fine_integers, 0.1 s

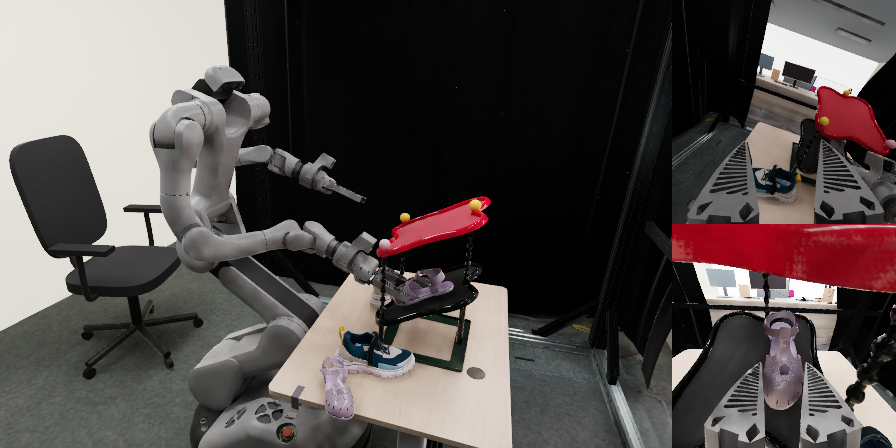R 598 -33 175, 93 -5 -37, -3 -100 4, 71. L 359 269 346, 94 2 -35, 14 -94 31, 119. Camera 780 -1136 786, -32 88 -34, 94 34 0
59788,-3341,17538,25607,-106,17290,7124,35928,26928,34596,24031,4416,16724,11852

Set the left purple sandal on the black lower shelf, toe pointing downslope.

59956,-3181,16774,25653,-298,17102,6452,35928,26928,34596,24031,4416,16724,11853
